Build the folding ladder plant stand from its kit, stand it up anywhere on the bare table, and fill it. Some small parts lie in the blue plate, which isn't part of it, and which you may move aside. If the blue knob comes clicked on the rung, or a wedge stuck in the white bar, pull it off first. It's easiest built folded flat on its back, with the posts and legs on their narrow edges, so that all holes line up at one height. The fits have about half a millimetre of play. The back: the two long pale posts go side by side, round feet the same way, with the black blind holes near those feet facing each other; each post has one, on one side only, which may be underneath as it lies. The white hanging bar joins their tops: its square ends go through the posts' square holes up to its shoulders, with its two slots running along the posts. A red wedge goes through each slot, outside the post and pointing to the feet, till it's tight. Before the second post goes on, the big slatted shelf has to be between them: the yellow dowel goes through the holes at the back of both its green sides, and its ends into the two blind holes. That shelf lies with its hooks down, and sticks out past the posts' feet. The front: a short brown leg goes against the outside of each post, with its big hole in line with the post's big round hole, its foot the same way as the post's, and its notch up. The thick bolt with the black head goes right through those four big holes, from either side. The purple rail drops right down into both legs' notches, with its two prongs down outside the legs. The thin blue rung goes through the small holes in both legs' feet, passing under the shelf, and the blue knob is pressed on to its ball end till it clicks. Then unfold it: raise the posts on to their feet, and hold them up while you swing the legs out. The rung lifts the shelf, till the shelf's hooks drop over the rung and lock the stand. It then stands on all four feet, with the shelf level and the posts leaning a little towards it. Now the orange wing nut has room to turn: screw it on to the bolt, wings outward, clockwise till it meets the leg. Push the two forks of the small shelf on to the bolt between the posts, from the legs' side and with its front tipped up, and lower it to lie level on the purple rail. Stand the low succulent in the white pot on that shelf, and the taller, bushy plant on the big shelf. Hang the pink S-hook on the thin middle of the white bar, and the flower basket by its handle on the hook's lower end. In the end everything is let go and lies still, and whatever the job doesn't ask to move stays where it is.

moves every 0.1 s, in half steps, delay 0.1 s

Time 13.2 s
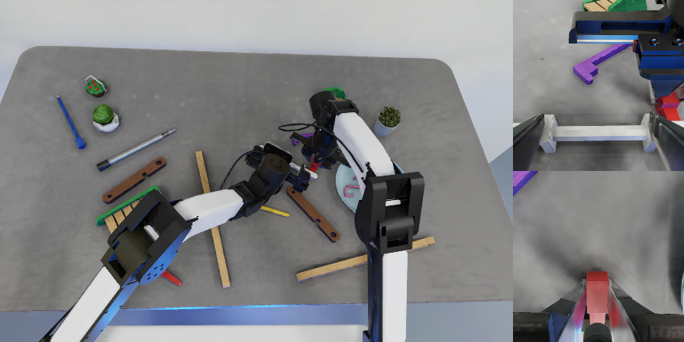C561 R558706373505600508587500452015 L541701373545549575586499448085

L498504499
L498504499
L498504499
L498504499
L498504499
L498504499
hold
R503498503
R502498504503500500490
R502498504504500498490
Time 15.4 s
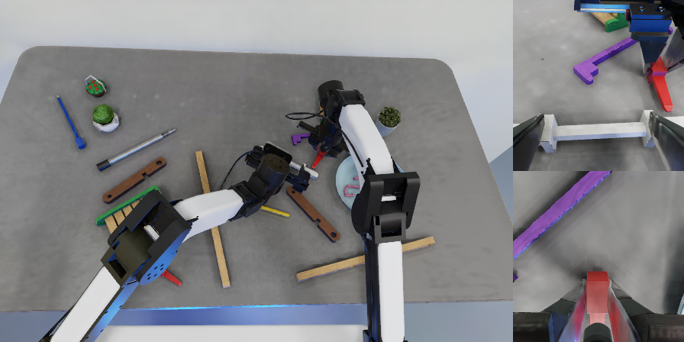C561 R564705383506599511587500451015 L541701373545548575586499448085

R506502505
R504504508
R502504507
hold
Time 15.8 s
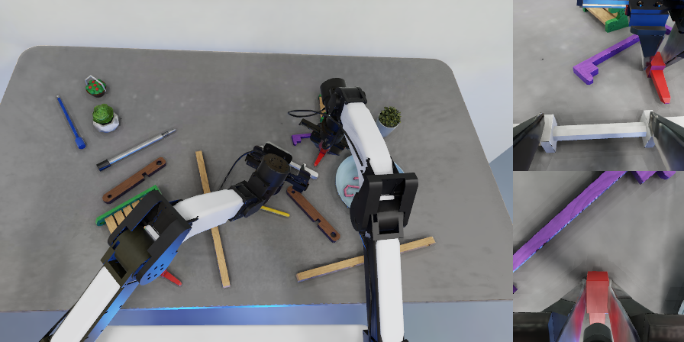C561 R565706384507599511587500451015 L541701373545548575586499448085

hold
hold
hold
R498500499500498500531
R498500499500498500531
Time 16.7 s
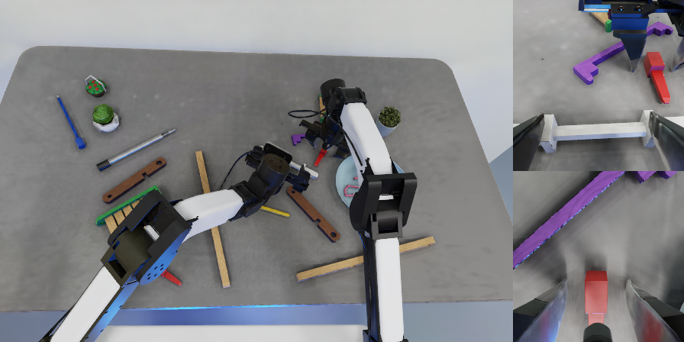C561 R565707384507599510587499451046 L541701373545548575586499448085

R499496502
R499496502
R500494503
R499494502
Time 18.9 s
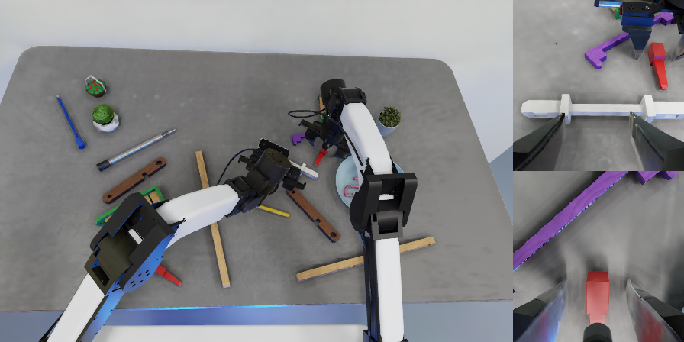C561 R565707384506599511587500451046 L535697367538561570589497454048

L467470480491478495500
L469468481493480496500
L459472474487476497500
L470468483493480496500
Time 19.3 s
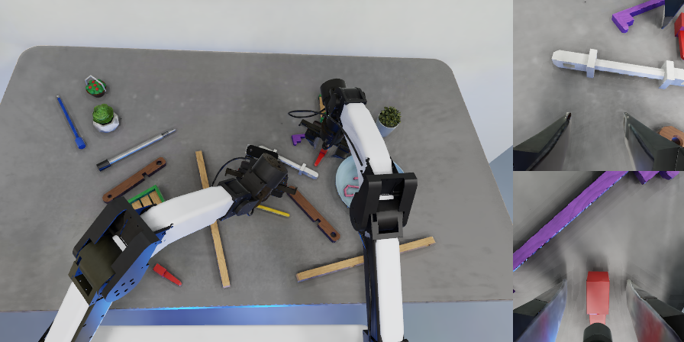C561 R565706384506599511587500452046 L525698359527572564595494468042

L469470481493480496500
L458476473486476498500
L470472483491482498500
L467472483491480498500
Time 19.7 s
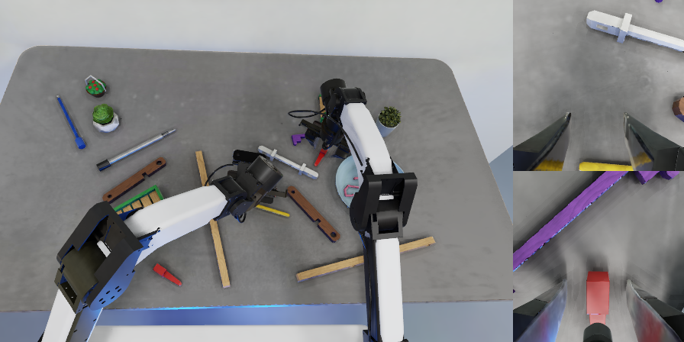C561 R565706384506599511587500452046 L517698352517581556598493481042

L458474475488476498500
L469472484494482498500
L470476483491480498500
L462480474487478497500
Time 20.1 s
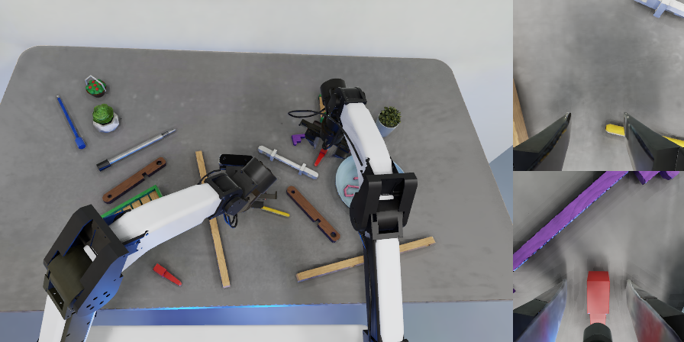C561 R565706384506599511587500452046 L509698345508587548600494494042

L472476484491482495500
L473476485493482496500
L472480484490482497500
L472478484491484498500
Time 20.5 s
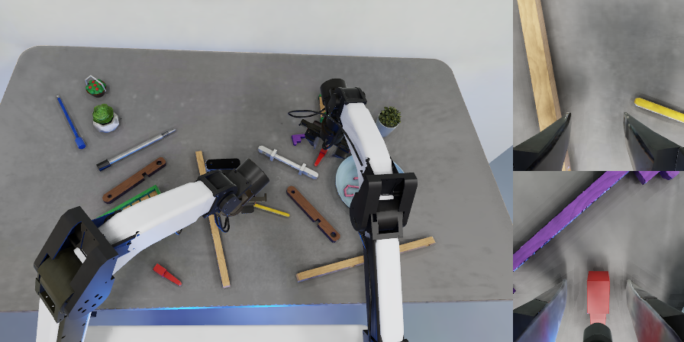C561 R565706384506599511587500452046 L502698338501593537600496507042

L478478489495486496500
L484480492497488497500
L487480497498490496500
L490480502501492496500
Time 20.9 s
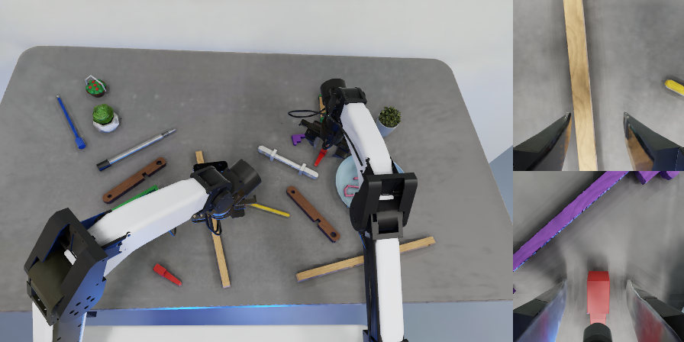C561 R565706384506599511587500452046 L496698333496596527599500517042

L495480506504494495500
L502480510507496495500
L502480510507496495500
L501480508505496494500
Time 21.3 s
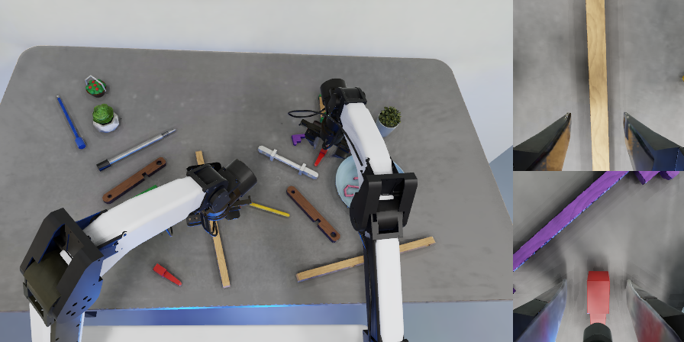C561 R565706384506599511587500452046 L493697331494597523598501521042

L498482509504496495500
L499482510505496497500
L504482514508498496500
L509482518509500495500
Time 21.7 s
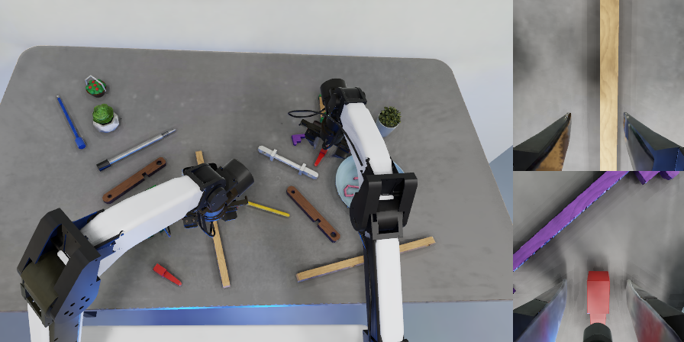C561 R565706384506599511587500452046 L491697329493598519597502525042

L510480519511502493500
L510480519511502493500
L510480519512502495500
L512482520511502496500
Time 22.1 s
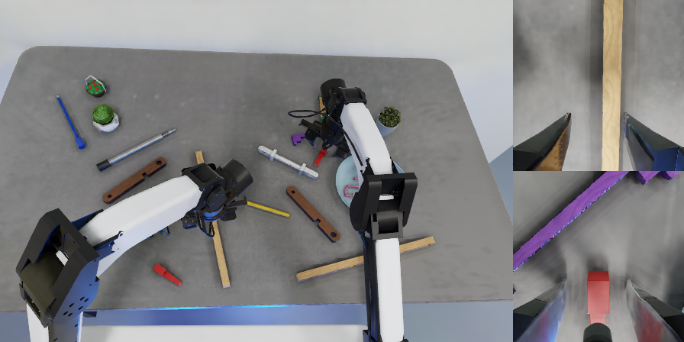C561 R565706384506599511587500452046 L491697329493598519597502525042

L512482520512502495500
L512480520512502495500
L512482520512502495500
L513480522512502495500
L513480522512502495500
L513480522512502495500
L513480522512502495500
L513480522512502495500
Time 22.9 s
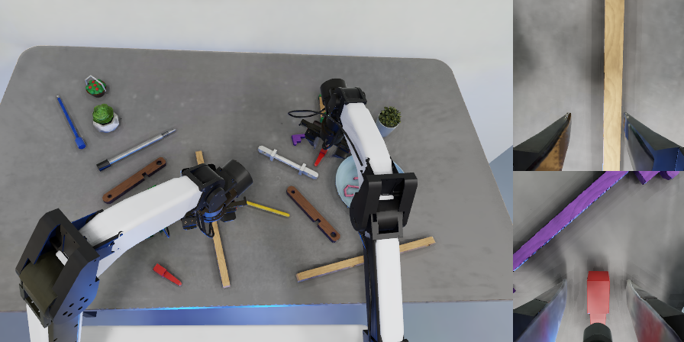C561 R565706384506599511587500452046 L491697329493598519597502525042

L509482518511502496500
L505490512507502498500
L502496507
L502498504
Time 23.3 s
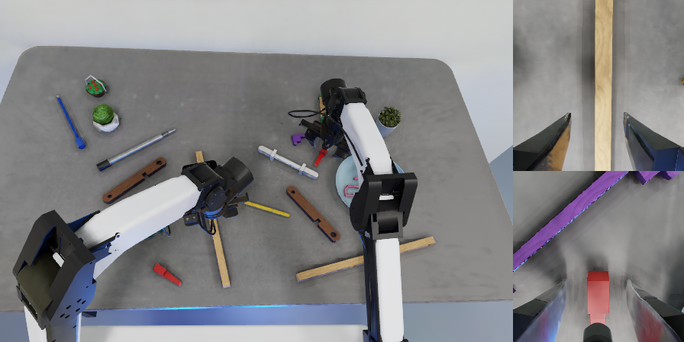C561 R565706384506599511587500452046 L492695331495597523597499525042

L502498504
L501512508
L501528514
L500540516502502501500
L499544517
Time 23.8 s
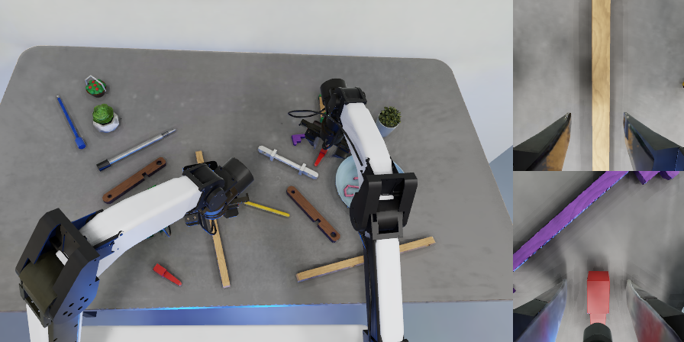C561 R565706384506599511587500452046 L492698332495597523597499524042

L498536514
L498530514
L498524512
L499522510
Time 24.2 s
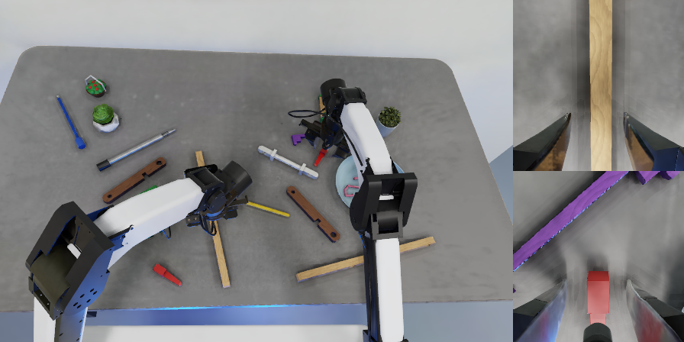C561 R565706384506599511587500452046 L492705334495597523597499524042

L498514506500502500493
L499506504500502500493
L499504502
hold
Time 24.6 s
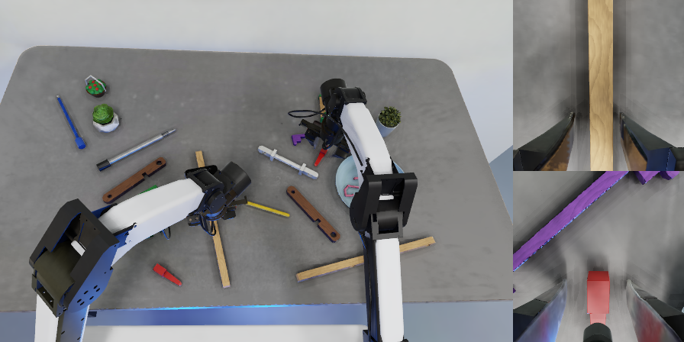C561 R565706384506599511587500452046 L492707334495597524597499523036

hold
hold
L500502503500500500464
L500502503500500500464
L500502500500500500478
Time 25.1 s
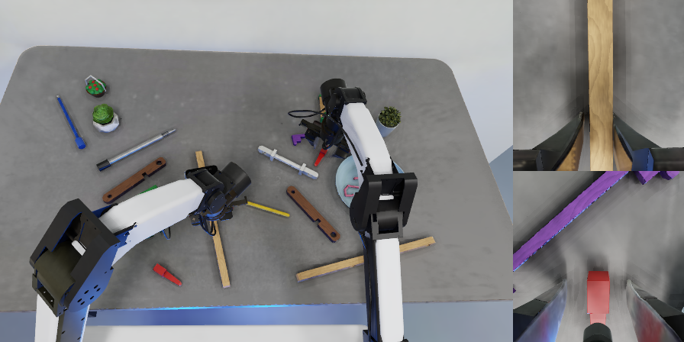C561 R565706384506599511587500452046 L492707334495597524597499523019

L499500502500500500484
L499500502500500500484
L499500502500500500484
L500484500
L499468502
L500452500
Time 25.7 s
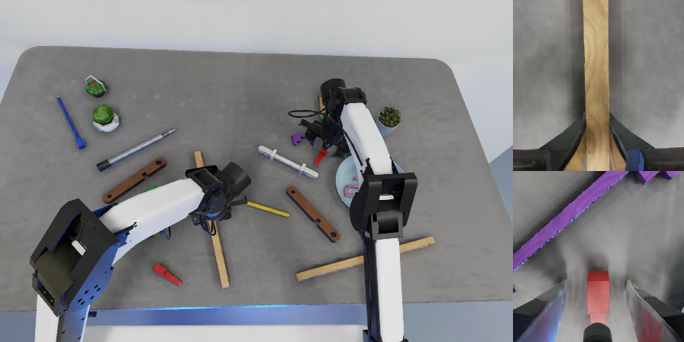C561 R565706384506599511587500452046 L492706334495597523597500523016

L502444501
L500462500
L498484499
L500496497
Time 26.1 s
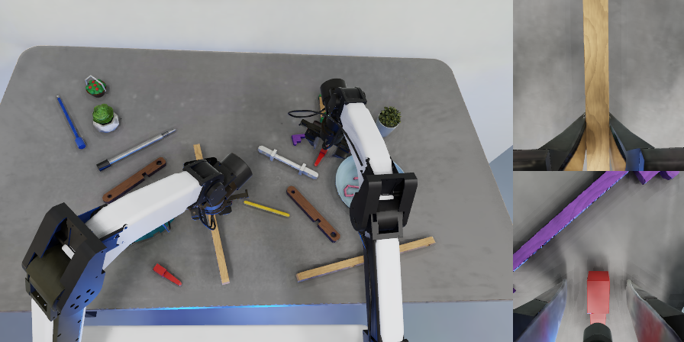C561 R565706384506599511587500452046 L492699335495597523597499523016

L501496498
L500496500
L500496500
L500496500
L500496500
L500496500
L500496500
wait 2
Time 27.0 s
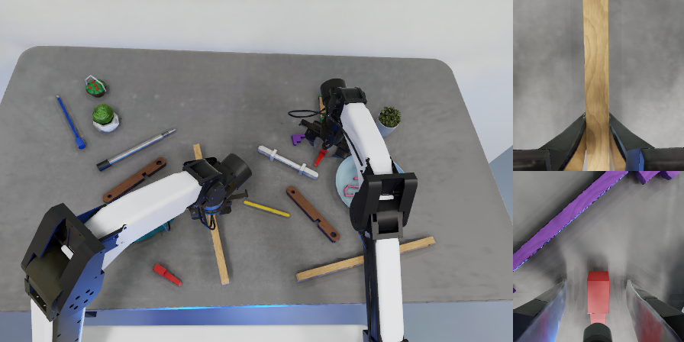C561 R565706384506599511587500452046 L492699335495597523597499523016

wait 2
R500480497 L487484497500498500490
R498462496 L471470494500494500490
R498448493 L442452491500490500490
R496446492 L425442487500486500490
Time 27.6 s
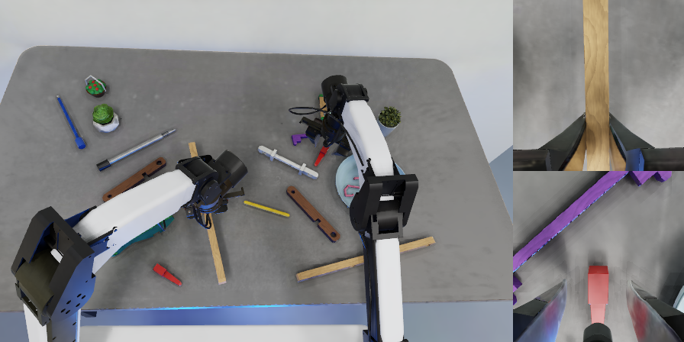C561 R565702384506599512588500452046 L488695334495597524597499525016

R503458474496506502500 L422448487499486502490
R510474456493510502500 L428458487499488502490
R515482450493514505500 L432470485499488502490
R520478449496520507500 L429476485499488502490
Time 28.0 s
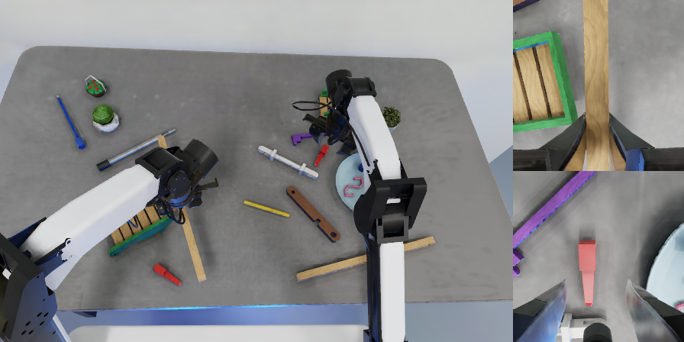C561 R566695378505600508586499449046 L474685332493597523594499534016

R523482441497524510500 L428484487498488499490
R525486432497524510500 L425488487497488500490
R516492462499516507500 L455494491500492500490
R515494463498516506500 L455498491500492500490
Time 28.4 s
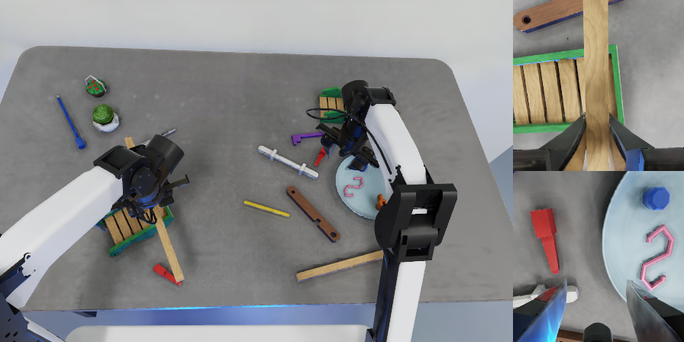C561 R570691367501600504579502439046 L461681330491597522591499542016

R517498446495520509500 L442500491500490500490
R523496428494524510500 L425498492500486500490
R518494460498518506500 L454500496500492500490
R515498460498516506500 L455502494500494500490
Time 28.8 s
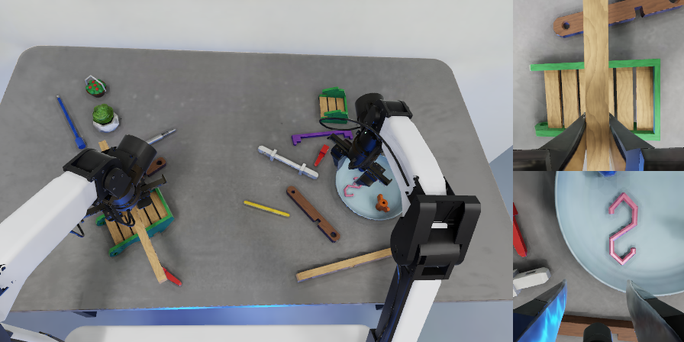C561 R574690356497600501571503430046 L450681328489597521587499549016

R516502443496520507500 L444502492501492498490
R525500430495524509500 L425500490503488500490
R518498460498516506500 L456500497503492500490
R515500460496516507500 L459506497500494500490
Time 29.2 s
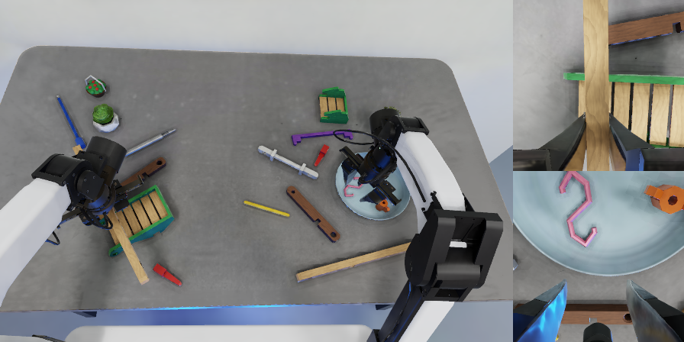C561 R577690346493600498563503422046 L439681326488597520584499554016

R516502443495520509500 L445514493500492500490
R525500427492524509500 L427516491502488501490
R518498457496516505500 L456508497503492500490
R515502458498516506500 L460516501503494500490
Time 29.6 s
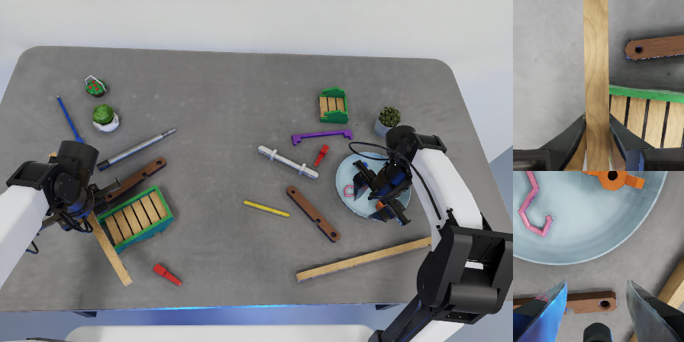C561 R581690335488599496554503416046 L429684324486597518580500560016

R518506442495520509500 L452528499503492500490
R525508427492524509500 L435536493503490500490
R516504456496516505500 L462522499504496498490
R512506461496514505500 L463526503503496500490
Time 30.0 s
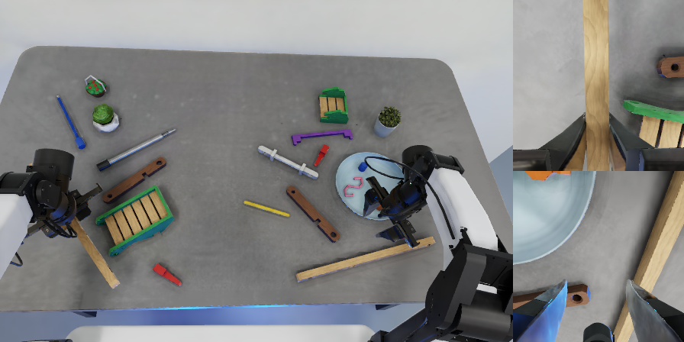C561 R585691324482598494542502409046 L418689322485597517576500565016

R516510453496516507500 L456536502503494500490
R519510443494518508500 L446544496503490500490
R511506465496512505500 L467528501503496500490
R506504477499508504500 L484528507503498500490
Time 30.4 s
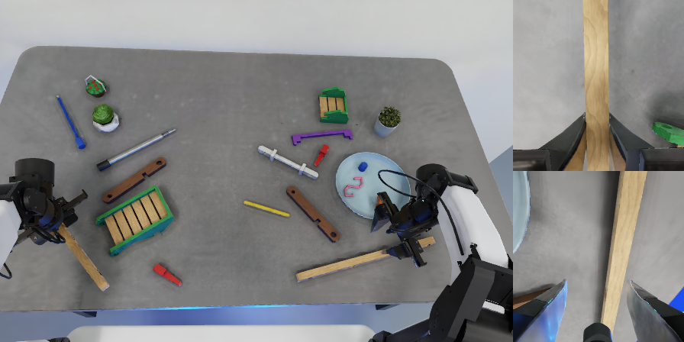C561 R588693315478597493533501406046 L410696320485597516573500569016

R507504480499506504500 L491534508
R507504480499506502500 L489536504
R504502483499504502500 L489528507
R503500490 L494514508
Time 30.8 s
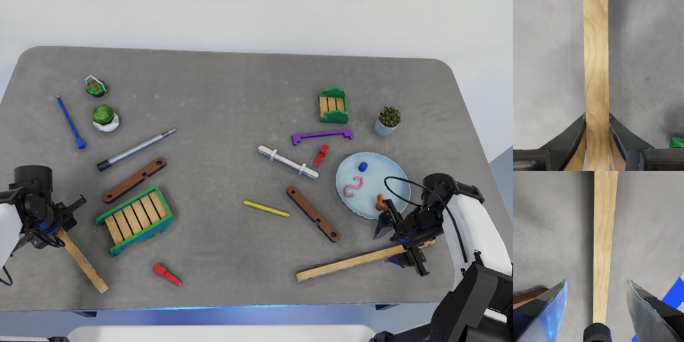C561 R589694312476597493530501405046 L409702320485598516572500569016

R503500497 L498512509
L501514506
L501518506
L501516506
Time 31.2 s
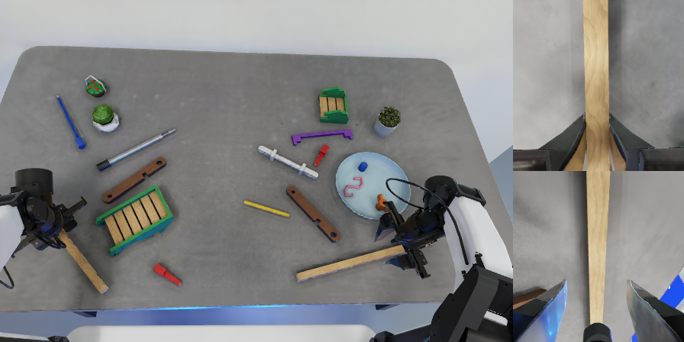C561 R589694311476597493529500404046 L408705320485597516572500569016

L501510506
L501510506
L501514506
L501510506
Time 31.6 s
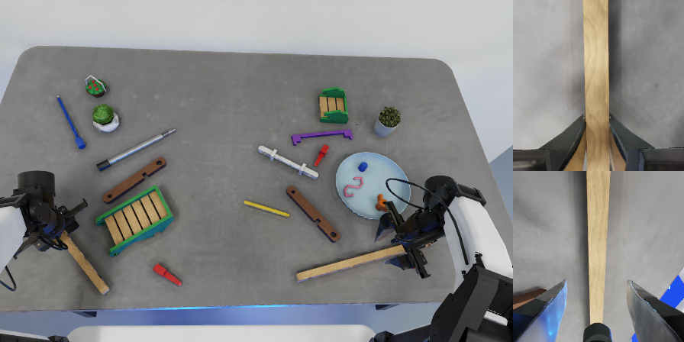C561 R589694311476597493529501404046 L408707321485597517572500569016

L500506503
L502504501
L502504501501500498516
L502504501501500498516
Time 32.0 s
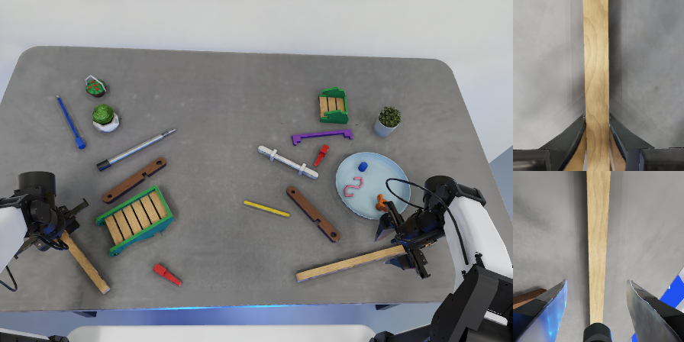C561 R589694311476597493529501404046 L408707321484597517572500569017

L502504501501500498514
hold
hold
hold
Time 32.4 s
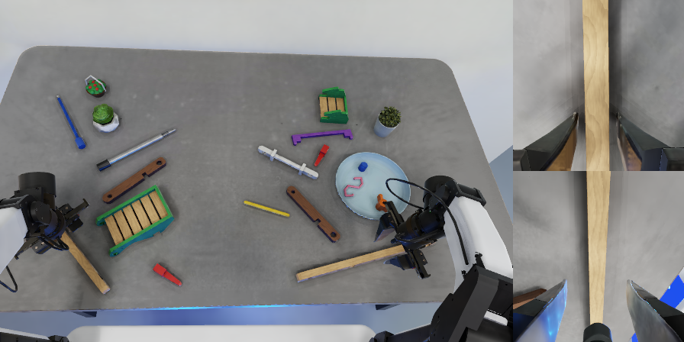C561 R589694311476597493529501404046 L408708321485597517572499569031

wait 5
R496514499
R491530498
R490540499
R492544504
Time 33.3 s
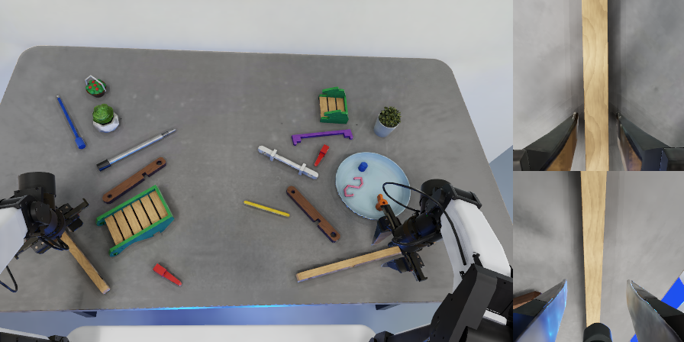C561 R588697310476597492530500405046 L408708321485597518572499569031

R493538505
R493532505
R493526505
R495524503
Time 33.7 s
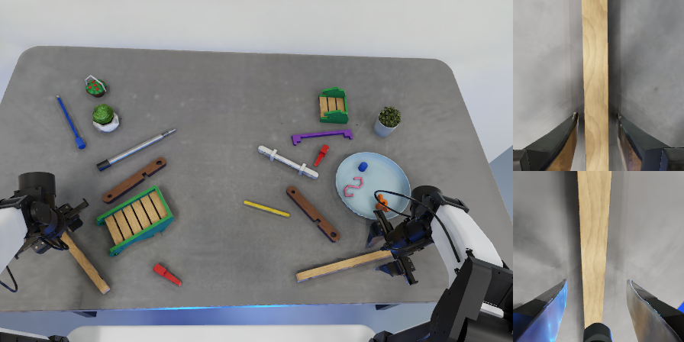C561 R586704310476597493530500405046 L408708321485597518572499569031

R499514504500502500490
R500506503500502500490
R500502503500502500494
hold
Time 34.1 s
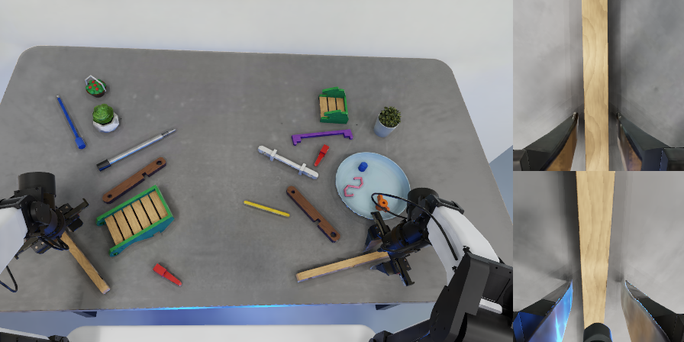C561 R586706310476597493530501405037 L408708321485597518572499569031

hold
hold
R500502503500500500463
R500502503500500500463
R500502503500500500477
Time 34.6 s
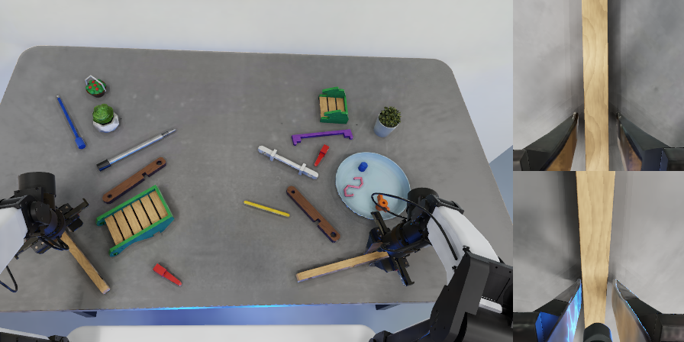C561 R586706310475597493530501404020 L408708321485597518572499569031

R502502501500500500485
R502502501501500498485
R502502501501500498485
R500486500
R500468500
R500454500
